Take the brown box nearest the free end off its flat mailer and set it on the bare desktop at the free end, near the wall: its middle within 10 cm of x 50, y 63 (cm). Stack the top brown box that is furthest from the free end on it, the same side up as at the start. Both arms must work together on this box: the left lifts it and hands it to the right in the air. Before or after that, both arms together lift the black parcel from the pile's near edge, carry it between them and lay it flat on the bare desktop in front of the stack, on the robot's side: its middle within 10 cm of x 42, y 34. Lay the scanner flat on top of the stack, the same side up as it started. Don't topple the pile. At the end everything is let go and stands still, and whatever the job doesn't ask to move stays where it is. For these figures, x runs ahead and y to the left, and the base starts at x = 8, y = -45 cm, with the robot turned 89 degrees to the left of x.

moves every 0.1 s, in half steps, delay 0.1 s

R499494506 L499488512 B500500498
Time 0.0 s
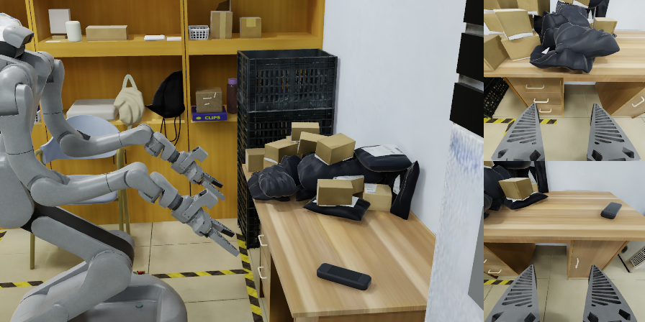C521 R496722638574567508513498401119e351660630 L484722745576564509511500401119e337661743 E500530

R496488514 L496476522500502500500
R494472534500502498500 L493446549500506500500
R491460545500504496500 L490424571500510500500
R487448563500506496500 L491408587502510500500
R485442569500506498500 L488404591502510500500
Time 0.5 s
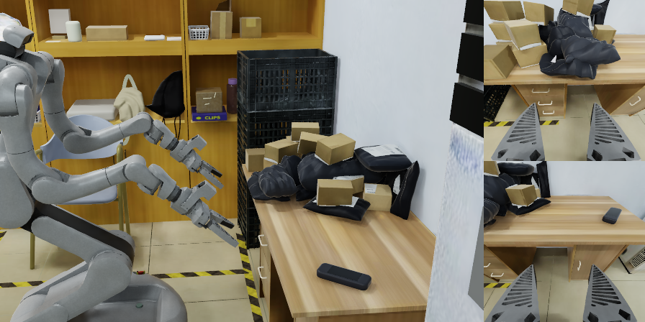C521 R495715645575566507510498401119e349660635 L482711755576565504506499400119e337658753 E500530

R484438577502504496500 L488402591502510500500
R486436573502506496500 L488402593502510500500
R484440573502506496500 L488400593502510500500
R486438575502506496500e492484537 L488400595504510500500
R486438573500506496500e494484534 L488402595504510500500
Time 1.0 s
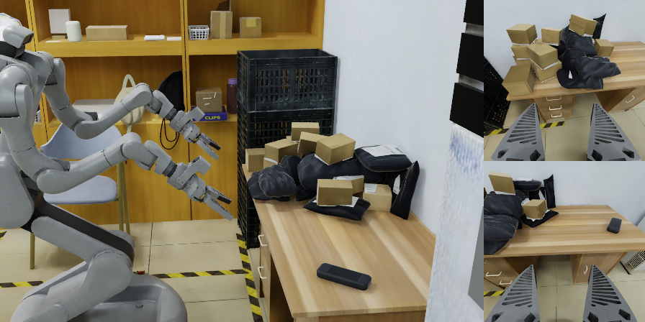C521 R492700664578563503505498400119e346655648 L478687777576565497497499400119e338646774 E500530

R489434569500506496500 L486404597504508500500
R489440565 L486408593502508502500
R492448557502504496500 L487410587502508502500
R496464538e503494506 L492428570
R497478526e509504491 L497450548502502498500
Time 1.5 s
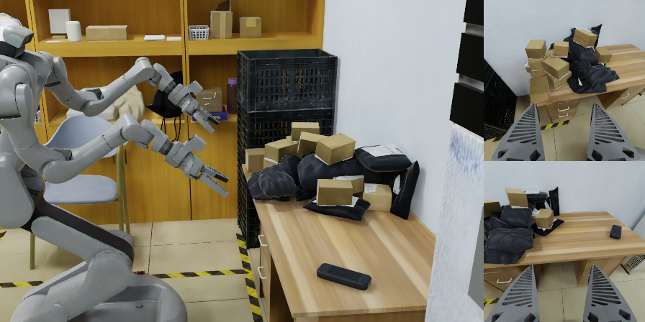C521 R488686680579561500501499400119e344650657 L474665798574567492489500401119e338627792 E500530

R502488502 L500476520e490466519
R500494502 L501490508e493480511
L497500506
hold
hold
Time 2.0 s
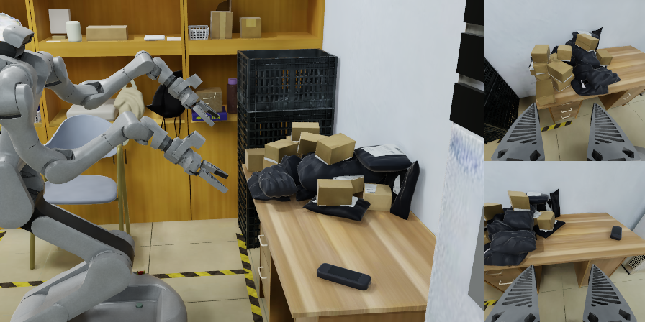C521 R488684681580560500500499400119e346651656 L474661802575566491488501401119e337621795 E500530

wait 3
B505501501
B510501501
B515501501
B519502501
B521502501
B522503501
B522503501
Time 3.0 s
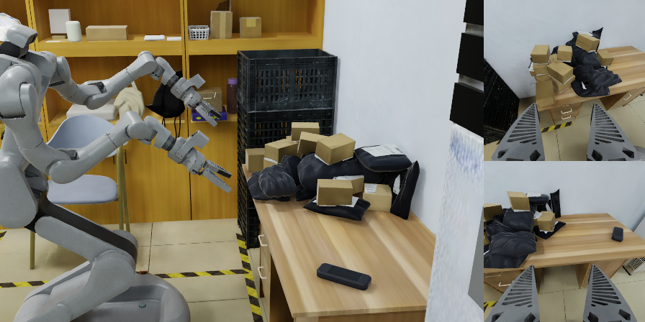C521 R492684682580560500501499400119e349651657 L478661803574566491488501401119e340621796 E500530

B522504501
B522504501
B522504501
B523504502
B523504502
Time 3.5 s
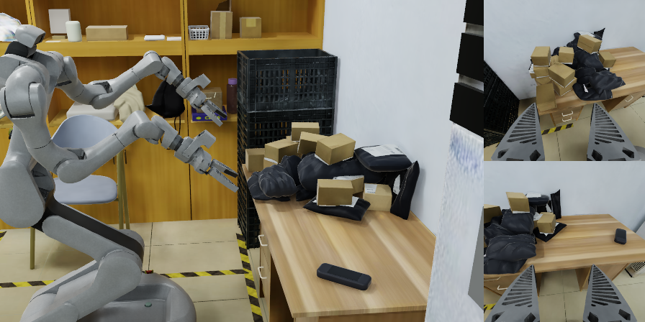C521 R498684683580560500501499400119e355651658 L483661804575566491488501401119e346621797 E500530

B523504502
B523504502
B522504501
B522504501
B522504502
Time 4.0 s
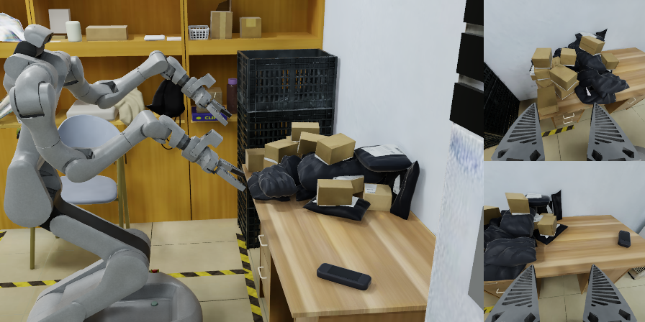C521 R504684685580560500501499400119e361651659 L489661806575566492488501401119e351621798 E500530

B522504502
B522504502
B523503501
B523503501
B523503502
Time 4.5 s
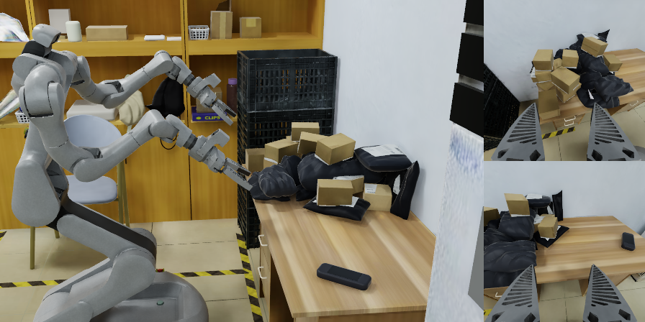C521 R510684687580560501501499400119e367651660 L495661807575566492489501401119e357621799 E500530

B523504502
B522504502
B522504502
B522504501
B522504501
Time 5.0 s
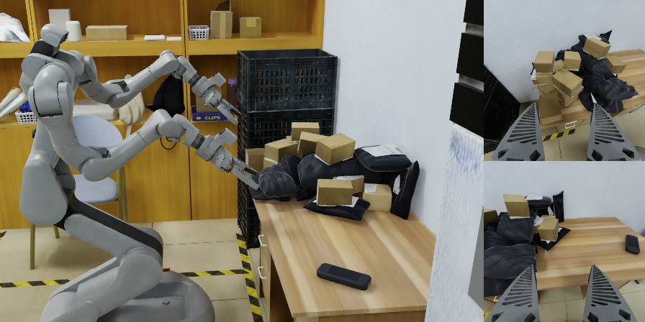C521 R516684688580560501502499400119e374651662 L500661809575566492489501401119e363621800 E500530

B523504501
B523504502
B523504502
B523504502
B522504502
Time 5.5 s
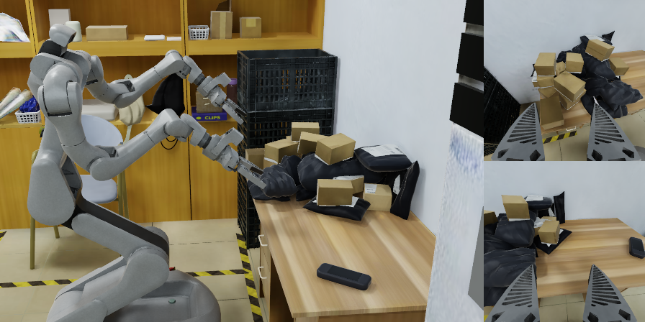C521 R522684690580560501502499400119e380651663 L506661811575566493489501401119e368621802 E500530

B522504501
B522504501
B522504502
B522504502
B523503502
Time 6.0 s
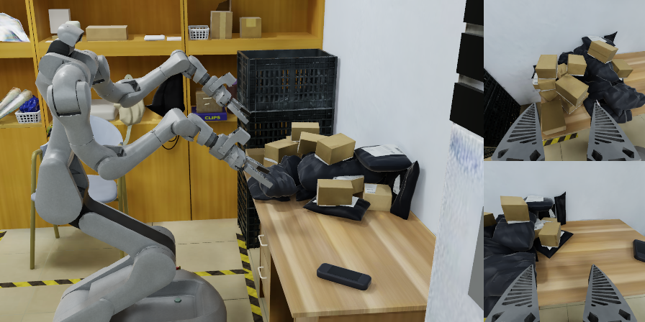C521 R528684692580560501503499400119e386651664 L511661813575566493490501401119e374621803 E500530

B523503501
B523503501
B523504502
B522504502
B522504502
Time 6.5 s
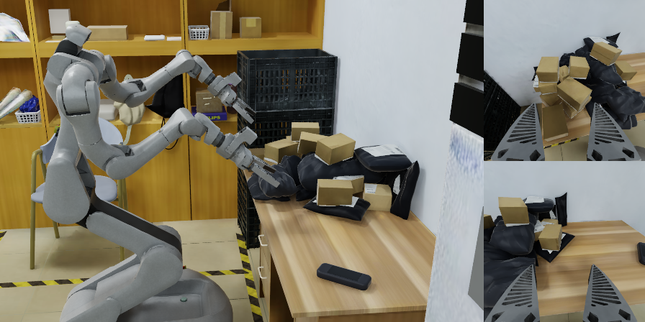C521 R534684694580560502503499400119e392651666 L517661814575566493490501400119e380621804 E500530

B522504502
B522504501
B523504501
B523504501
B523504502
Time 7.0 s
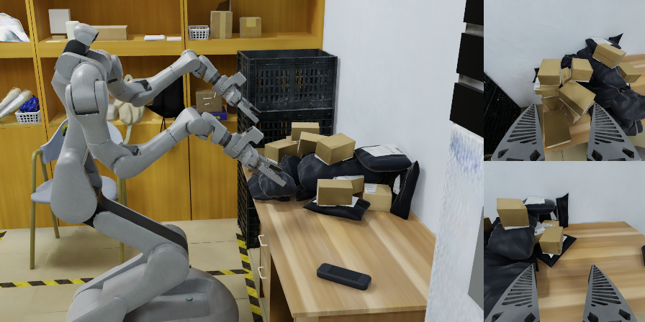C521 R540684696580560502503499400119e398651667 L523661816575566493490501400119e385621806 E500530

B523504502
B522504502
B522504502
B522504501
B522503501
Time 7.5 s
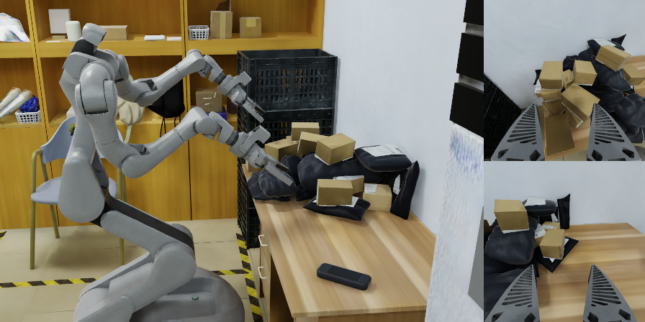C521 R546684698580560502504499400119e404651668 L528661818575566494491501400119e391621807 E500530

B522503501
B523503502
B523504502
B523504502
B523504502
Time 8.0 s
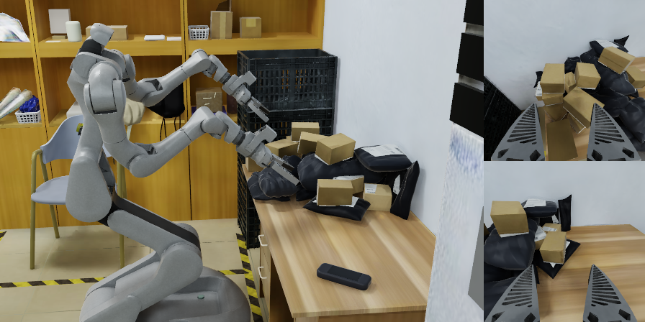C521 R552684699580560503504499400119e410651670 L534661820575566494491501400119e396621808 E500530

B522504502
B522504501
B522504501
B522504501
B523504502
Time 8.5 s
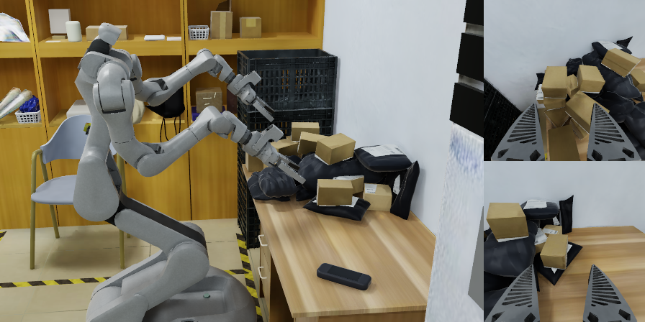C521 R558684701580560503504499400119e416651671 L539661822575566494491501400119e402621810 E500530

B523504502
B523504502
B523504501
B522503501
B522503502
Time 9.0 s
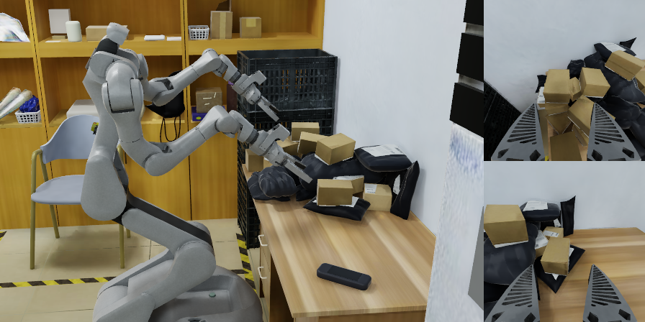C521 R564684703580560503505499400119e422651673 L545661824575566494492501400119e408621811 E500530

B522503502
B522504502
B523504501
B523504501
B523504502
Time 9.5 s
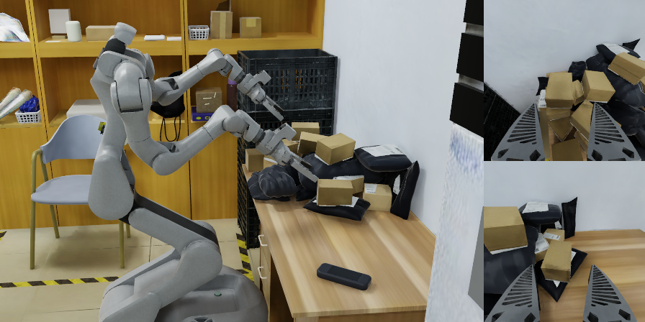C521 R570684705580560503505499400119e428651674 L550661825575566495492501400119e413621812 E500530

B523504502
B522504502
B522504501
B522504501
B517503501
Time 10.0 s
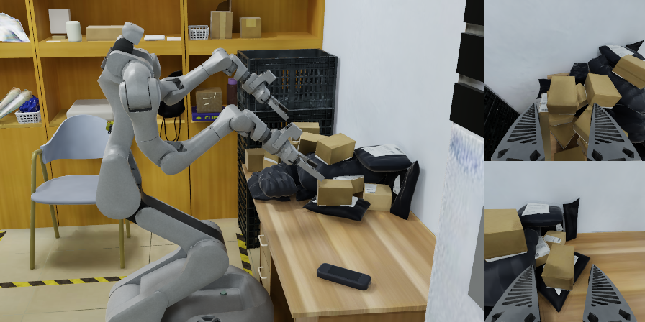C521 R576684707580560504505499400119e434651676 L556661827575566495492501400119e418621814 E500530

B513503501
B508502501
B505502501
hold
hold
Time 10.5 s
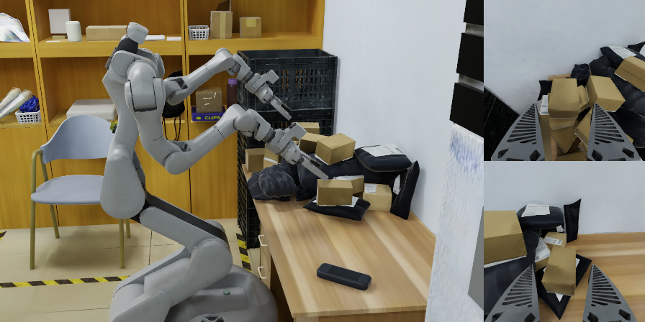C521 R579684708580560504505499400119e438650677 L559661828575566495493501400119e422621815 E500530

hold
R508508501500502500500 L506508501
R516514502500504502500 L514514500
R534528503499510504500 L528530500500502500500
R547538507499514506500e555480513 L542542503
R551538510501514506500e564480506 L544542503500502498500
R555534500499512504500 L544538501e529496496
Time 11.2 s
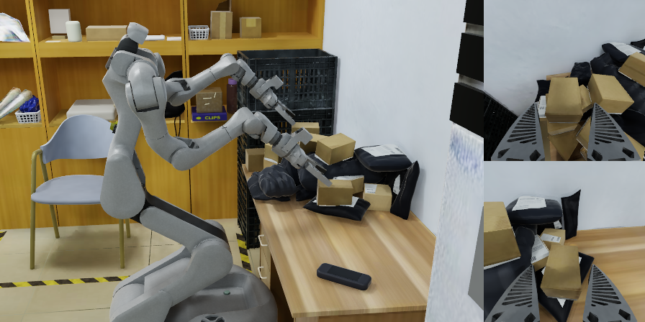C521 R585692710577564498499499400119e444648679 L565668828575566494491501400119e425621814 E500530

R542526501500508502500 L536530502e527492498
R532518505 L528518502
R522510501e529502482 L520510499
R516506500e524506477 L512508498
R512502488498500500460 L506504503500500500460
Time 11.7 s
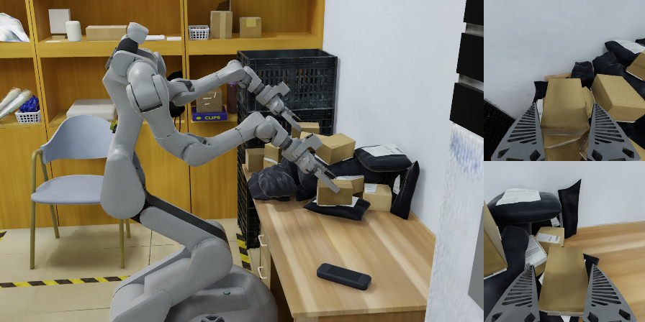C521 R593698711575565495494499400119e453645679 L572674828575566493490501400119e430621813 E500530

R505500495500500500460 L502502502500500502460
R500500500500500500460 L502500502502500500460
R500498500500500500460 L500500502502500500460
R500498500500500500460 L500500502500500500460
R502498500500500500460 L500500502500500500460
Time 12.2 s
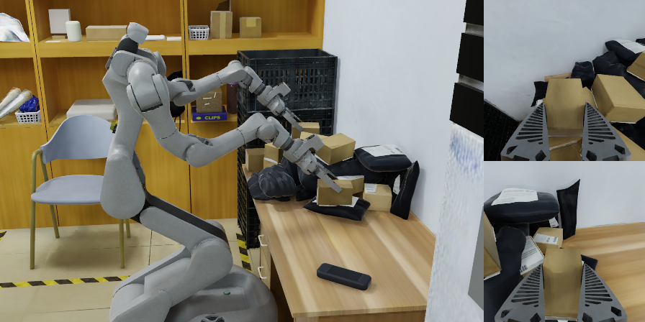C521 R594698710576565495494498400086e455645677 L573675828575566493490501400085e431621813 E500530

R502488500 L500488502
R500478500 L500478502
R501466492 L490458502
R503460482 L477444503
R504462474 L470442499
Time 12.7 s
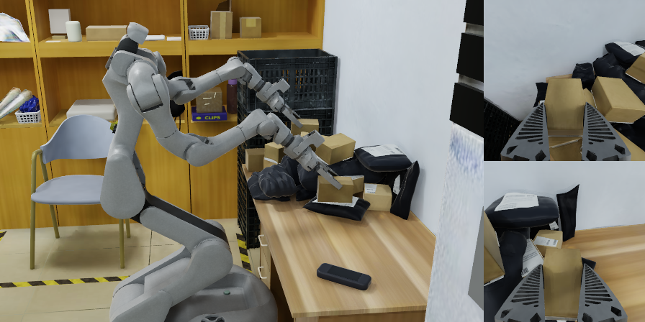C521 R594694709575565495494498400086e455645677 L571669829575566494491501400085e430619814 E500530

R504468472 L464450498
R501478478 L472466498
R502486484 L482480497
R501494492e506506489 L491492495
R501498496e504506490 L497496493
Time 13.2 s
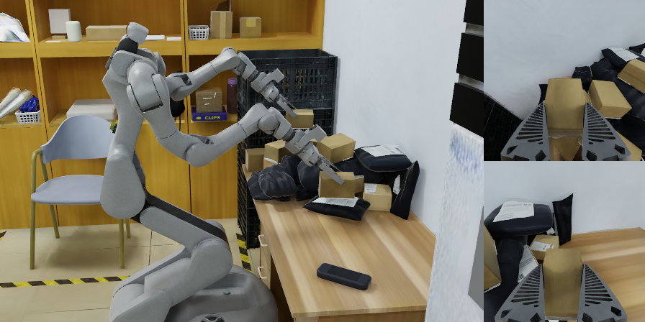C521 R594688704575566495494499400085e456645677 L565660830575566494491502400085e426616816 E500530

R503496496 L499500494e495490503
R502496498 L499500494e497490504
R502496498
R502496498 L499500496
hold
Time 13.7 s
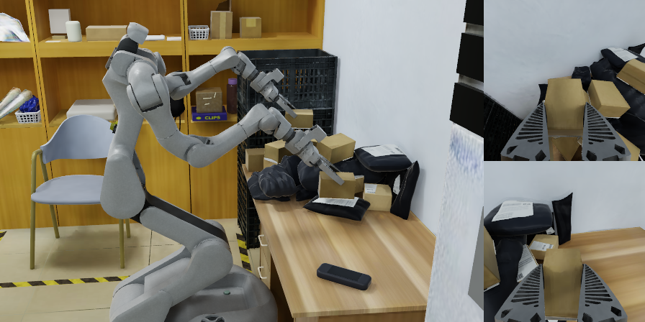C521 R594688704575566495494498400085e457646675 L565659829575566494490501400085e426615817 E500530

hold
hold
hold
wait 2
R508500485 L492490489500504498490
R515500470 L484480475498506498490
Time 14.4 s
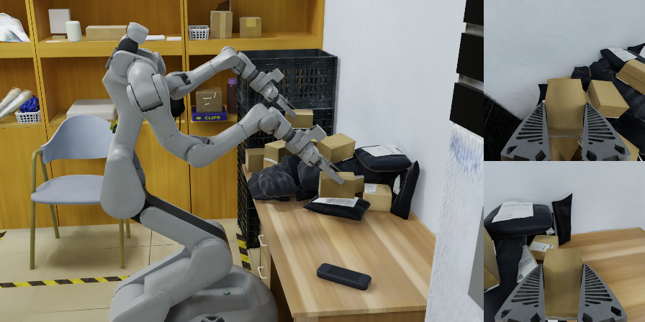C521 R595688703576565495494498400085e457646675 L565659829575566493490501401085e424615817 E500530

R531500432 L466462446499514494490
R545502406 L449446425497520491490
R554502385 L442452408499526492490
R557504383 L442456402501528492490e435490504
R557510379498502500490 L458468390504532488490e445490503
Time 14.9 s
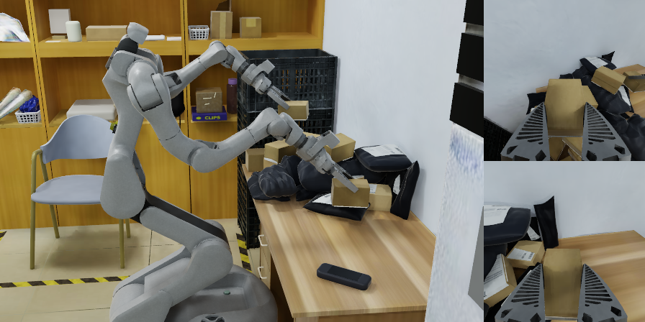C521 R605688683576565495494499400085e465648665 L555644813579559480475501403085e414615817 E500530

R555516379498504500490 L473482390508534489490
R557518379 L489496377512538488490
R559516380500504500490 L502498371514538486490
R560516376 L508504370517540484490
R560514378502504500490 L512502372519540483490
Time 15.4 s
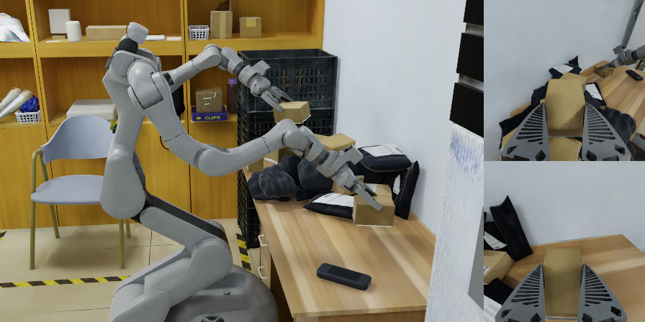C521 R619692654576565493492498400085e475646649 L551641782575552460446514417085e408614818 E500530

R558514375500506500490 L516498373519540483490
R560512378 L516494373517542482490
R554516385500504500490 L520488376517542480490
R549520392 L521486378517540480490
R537530421 L523482380517540480490
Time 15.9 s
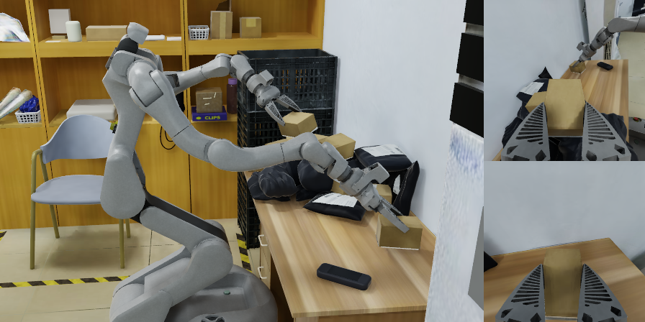C521 R633698626575565491490499401085e487638637 L553645748563551441423533446085e419612818 E500530

R526536439 L525478378518540478490
R515534468 L525474376516540478490
R509526481 L524476372516540478490
R505516495 L525478376515538480490
R502510502 L523478380513538482490
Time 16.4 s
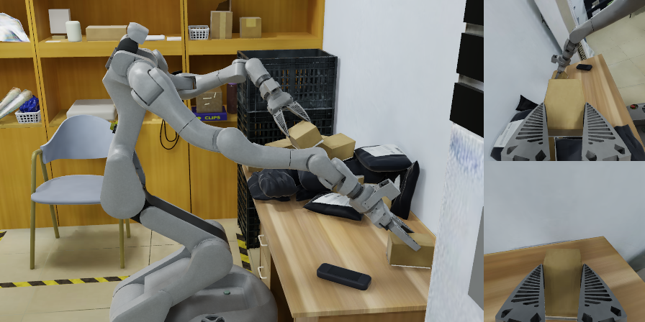C521 R638706615575565490489498401084e493629635 L556646716546553429415550483084e441613813 E500530

R501504504500502500536 L520478412508528485490
R499502504500500500536 L515480444506518489490
R499500504502500500531 L508492475503508494490
R498504502502500500507 L503496492e508488499
R496506501 Le501490504
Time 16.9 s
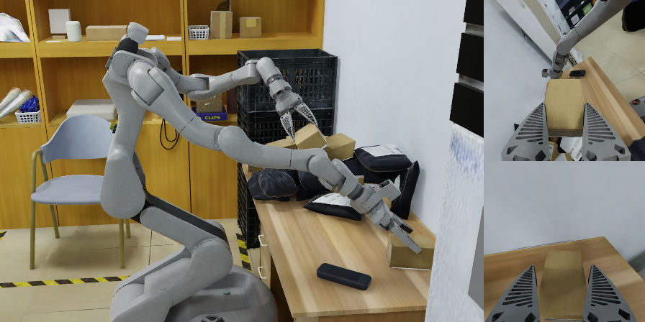C521 R639707615576565490489498401118e494628636 L559644700537553424418558501084e455613806 E500530

R496504501 L504496503
R496504501
R496506501
R498504500
hold
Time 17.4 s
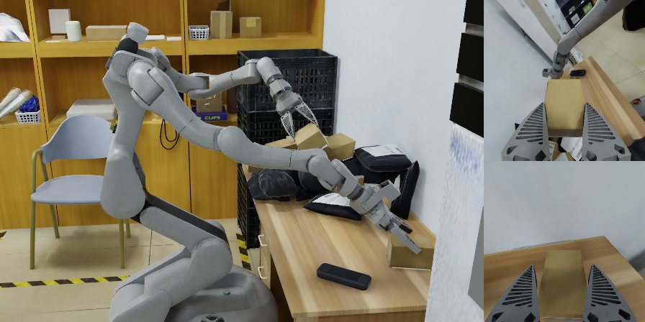C521 R638707615575565490488499401119e494629636 L559643700538553424419558501084e455612806 E500530

R502496502
R502494502
R502498500
R498504498
hold
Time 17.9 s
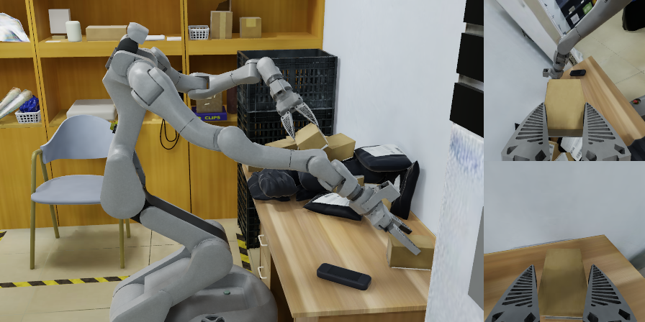C521 R638708615575565490488499401119e494629636 L559644700538554424419558501084e455612806 E500530

R502494502
R502496502
R496506497
R496506497
hold
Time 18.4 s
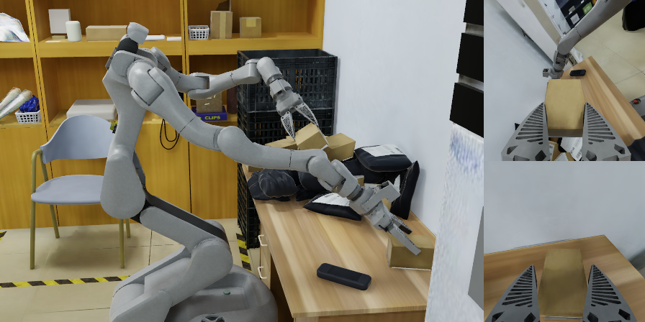C521 R638708615575565490488499401119e493629636 L559644700538554424419558501084e455612806 E500530

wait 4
R492486501
R481476503
R457470503500498502500
R442460507498496502500
R430452523492484499500
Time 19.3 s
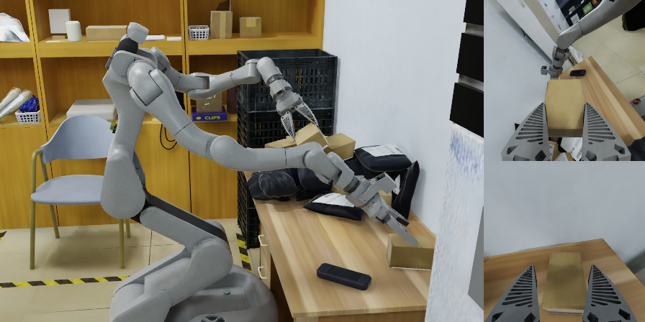C521 R635699617576564491490499401119e487636631 L559644700537554424419558501084e455612806 E500530

R421452540491472494500
R413452551487462492500
R408450556483454491500
R408448560481452491500
R408450558479452491500
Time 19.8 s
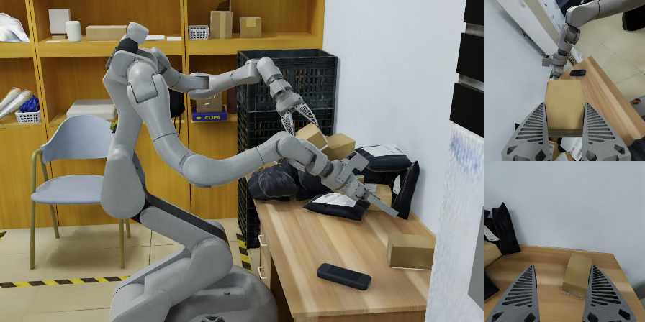C521 R616682630582557510520488403119e468648614 L559644700537554424419558501084e455612806 E500530

R409448563480452489500
R411442561482452487500
R411440561481450489500
R411442563481450489500
R413440565481452489500
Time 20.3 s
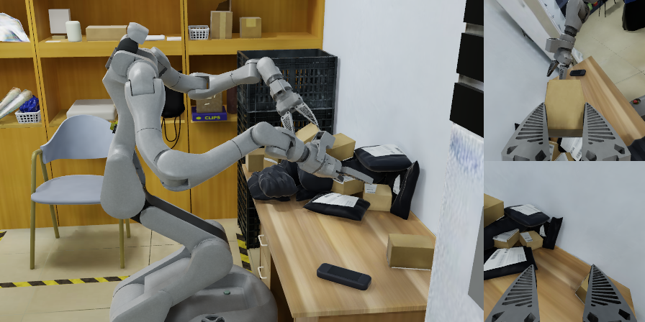C521 R594666647577552537557470424119e453642591 L559644700537554424419558501084e455612806 E500530

R413444565480452489500
R415442564480452487500
R415442566482450487500e489456466
R414442568481450489500
R416438568482452487500
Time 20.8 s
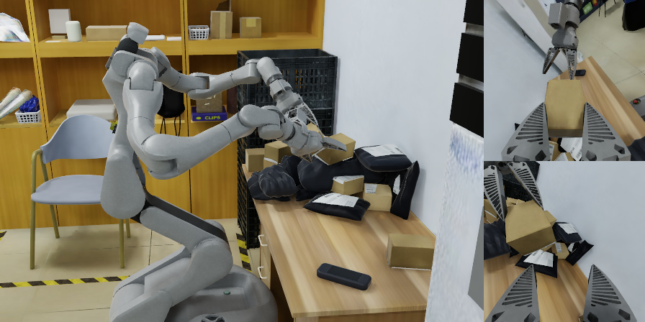C521 R572650665561551560579452461119e448629579 L559644700537554424419558501084e455612806 E500530

R423436563484454485500
R428438560484456487500
R451450541487470490500e529490507
R469464528493480493500e524510514
R488478514501492496500
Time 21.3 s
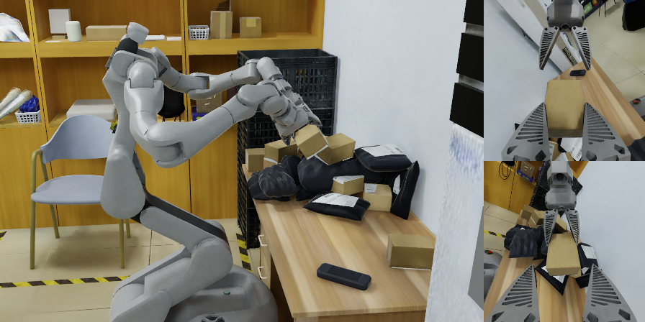C521 R554637678542556572582442497119e453621576 L559644700537554424419558501084e455612806 E500530

R499486504
R500496500
hold
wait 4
R505504507
R508508513
